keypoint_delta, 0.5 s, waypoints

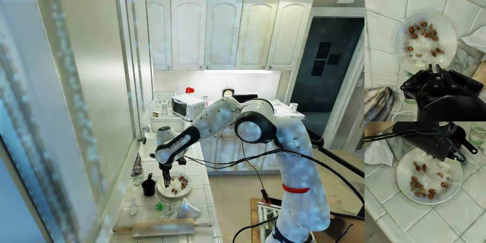R -91 734 763, 0 100 -6, 29 -6 -96, 20. Camera 792, 0 41 91, 100 0 0

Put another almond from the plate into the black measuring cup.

R527516496492498507504500502
